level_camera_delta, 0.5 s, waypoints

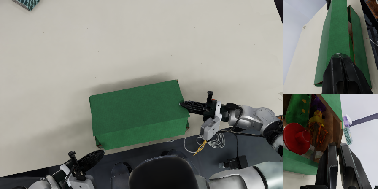R 121 805 196, -95 21 23, -9 -89 44, 2. L -108 759 56, 75 32 58, 23 69 -68, 0. Camera 933, 0 96 27, 100 0 0

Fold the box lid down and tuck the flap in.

R500503498503499501498 L514537527501501500500
